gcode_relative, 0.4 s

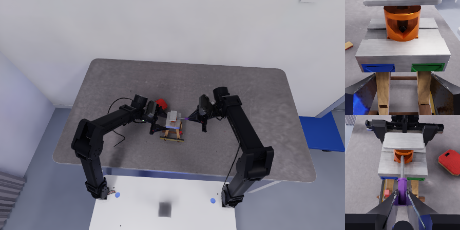R 329 -105 200, 3 77 -63, 100 -4 0, 10. L 335 4 125, -8 -92 -39, -100 8 0, 61. Camera -108 -41 973, 50 3 -86, 5 -100 0

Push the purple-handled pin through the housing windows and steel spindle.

T1 G91 G1 X0.7 Y10.5 Z-1.4 A0.0 B0.0 C0.0 S0.0
T2 G91 G1 X0.0 Y0.0 Z0.2 A0.0 B0.0 C0.0 S20.5
